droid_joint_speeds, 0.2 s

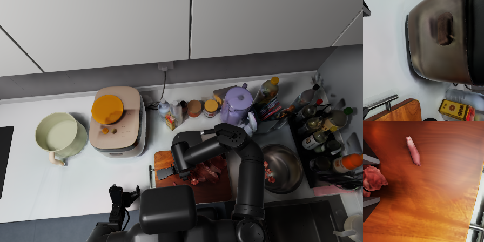R joints 92 -163 -58 -113 -70 61 2, 290 -58 61, 0 0 -100, 98 22 0, 46. L joints 58 9 3 -142 4 27 -3, 256 229 110, 81 -12 -57, -15 -99 -1, 107. Camera 65 -45 1342, 38 -3 -93, -10 -99 -1

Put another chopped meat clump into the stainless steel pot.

[0.18, 0.01, -0.02, 0.11, 0.17, 0.01, 0.04, 0.57, 0.00, 0.00, 0.00, 0.00, 0.00, 0.00, 0.00, 0.00]
